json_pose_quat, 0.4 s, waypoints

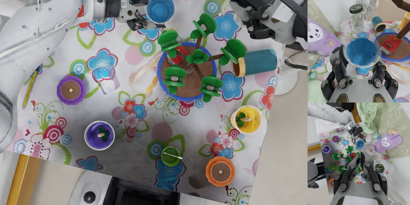R 499 -24 382, 26 76 -60, 95 -30 4, 2. L 558 101 129, 30 -89 -34, -95 -27 -14, 74. Camera 281 65 849, 6 0 -100, 24 -97 2
{"right": {"position": [0.499, -0.024, 0.382], "rotation": [0.252, -0.716, -0.537, -0.369], "gripper": 0.002}, "left": {"position": [0.558, 0.101, 0.129], "rotation": [0.300, 0.626, -0.526, 0.491], "gripper": 0.074}}

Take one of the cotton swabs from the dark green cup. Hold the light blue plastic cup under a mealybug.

{"right": {"position": [0.492, -0.029, 0.320], "rotation": [0.258, -0.717, -0.529, -0.375], "gripper": 0.000}, "left": {"position": [0.555, 0.066, 0.137], "rotation": [0.344, 0.641, -0.484, 0.487], "gripper": 0.067}}
